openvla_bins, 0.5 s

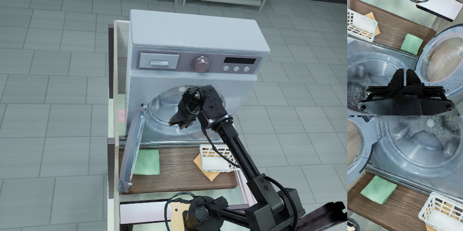R 25 21 718, -26 42 87, -88 27 -39, 4. Camera 915, 18 -59 -79

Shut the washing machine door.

90 127 99 142 101 101 0
